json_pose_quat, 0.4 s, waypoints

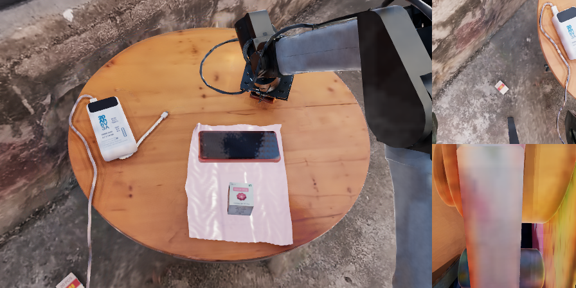R 532 -233 29, 58 -31 -75, -42 -91 5, 61. L 272 348 319, 47 -2 -88, -3 -100 0, 98. Camera 6 -31 529, 58 -9 -81, -10 -99 5
{"right": {"position": [0.532, -0.233, 0.029], "rotation": [0.096, 0.916, -0.193, 0.337], "gripper": 0.061}, "left": {"position": [0.272, 0.348, 0.319], "rotation": [0.005, 0.969, -0.016, 0.245], "gripper": 0.098}}

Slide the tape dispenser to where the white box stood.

{"right": {"position": [0.463, -0.278, 0.059], "rotation": [-0.010, 0.929, 0.034, 0.369], "gripper": 0.021}}
